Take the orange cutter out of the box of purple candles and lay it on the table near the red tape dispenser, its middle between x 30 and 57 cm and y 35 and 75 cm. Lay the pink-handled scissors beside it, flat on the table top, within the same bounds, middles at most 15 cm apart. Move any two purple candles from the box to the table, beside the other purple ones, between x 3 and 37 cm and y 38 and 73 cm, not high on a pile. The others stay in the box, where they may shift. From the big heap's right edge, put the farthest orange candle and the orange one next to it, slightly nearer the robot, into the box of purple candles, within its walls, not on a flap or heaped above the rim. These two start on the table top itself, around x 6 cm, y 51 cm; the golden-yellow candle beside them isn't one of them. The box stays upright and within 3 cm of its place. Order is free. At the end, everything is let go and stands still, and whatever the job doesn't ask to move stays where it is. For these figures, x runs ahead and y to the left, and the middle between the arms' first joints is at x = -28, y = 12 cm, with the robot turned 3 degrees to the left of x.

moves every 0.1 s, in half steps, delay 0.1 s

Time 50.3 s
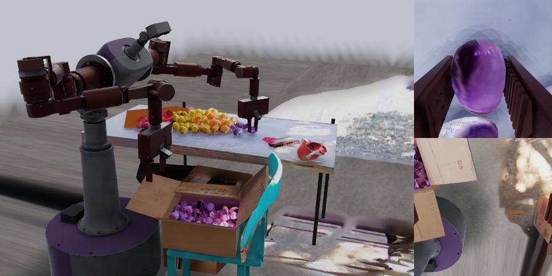C520 R457657584498600497465497406092e386577533 L558680768500600499415500447030e514610848

hold
hold
L500500500500500500522
L500500500500500500522
L500500500500500500513
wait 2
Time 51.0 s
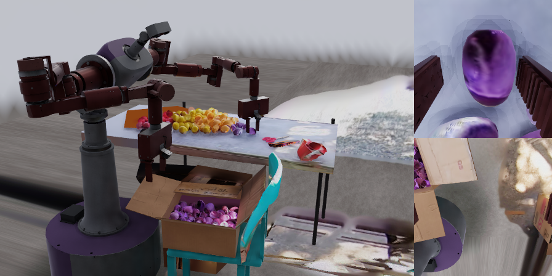C520 R457657584498600497465497406092e386577533 L558681768500600499415500447051e514610848

hold
L500488500
L500476500
L500474500
L501470499
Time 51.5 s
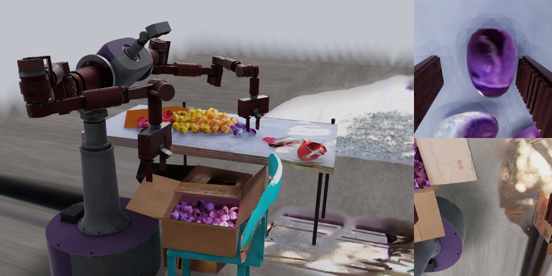C520 R457657584498600497465497406092e386577533 L558678769500600500415500447051e514609847

L500472500
L500472500
L500484500
L501496499
hold
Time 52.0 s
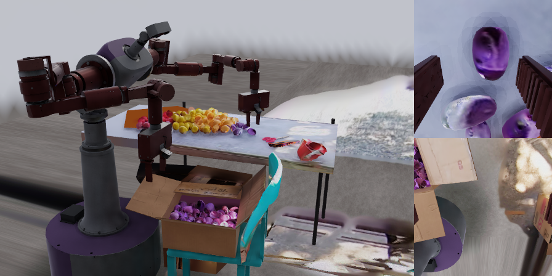C520 R457657584498600497465497406092e386577533 L558672769500600500415500447051e514607848

hold
L497498500500504500500e500500500
L489498500500512500500e498500504
L477496502500524500500e494500508
L467494503500538500500e491500514
L463492505500546500500e490500518
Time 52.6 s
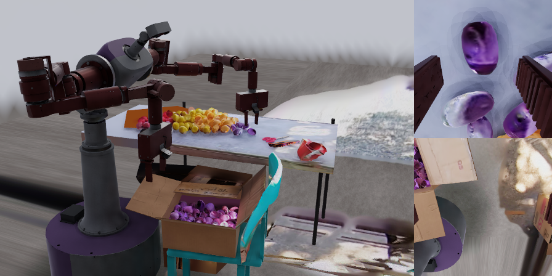C520 R457657584498600497465497406092e386577533 L555671768501600500408500460051e514607849

L455490507499552501500e487500521
L450490509499558501500e485500522
L446490510500562500500e485500522
L445490511500562500500e484500524
L445490511500562500500e482498525
